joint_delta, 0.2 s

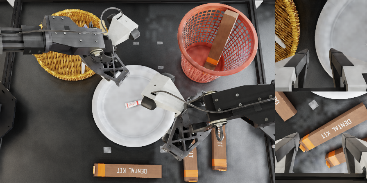R joints 10 -2 19 1 66 45, -70 -104 168, -5 11 -99, 82 -56 -10, 57. L joints 14 13 15 6 63 -40, 116 89 95, 8 2 -100, -61 -79 -6, 27. Camera -155 2 803, 28 -1 -96, 0 -100 1

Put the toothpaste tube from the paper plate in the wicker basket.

R593562509410381476501 L441575392474539650501
